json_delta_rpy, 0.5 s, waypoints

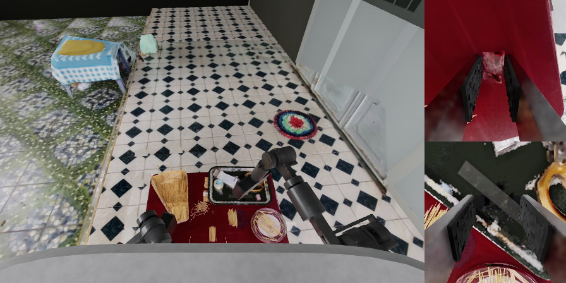R 505 -145 56, 13 15 -98, 63 -78 -3, 40. L 280 183 13, -1 -1 -100, -94 35 0, 19. Base. Camera 60 -1 910, 67 0 -75, 0 -100 0

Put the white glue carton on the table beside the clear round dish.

{"right": {"position": {"x": 61.2, "y": 47.4, "z": 4.0}, "rotation": {"roll": -0.1, "pitch": -13.3, "yaw": 23.7}, "grip": 0.73}, "left": {"position": {"x": -2.1, "y": 5.4, "z": 19.3}, "rotation": {"roll": 0.3, "pitch": 0.3, "yaw": 0.1}, "grip": 0.18}}
